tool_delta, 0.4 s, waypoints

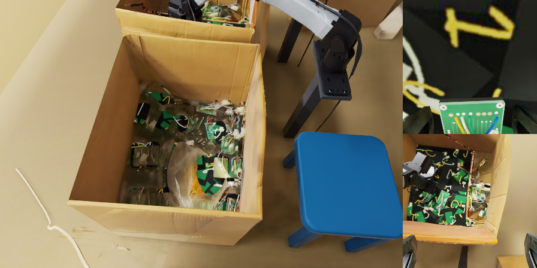R 140 285 997, -46 89 2, 8 2 100, 98. L -20 808 784, 1 100 -1, 47 0 88, 71. Camera 1014, 0 89 45, 100 0 0

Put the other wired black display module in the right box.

R500500500500500500500 L502500443500500500501
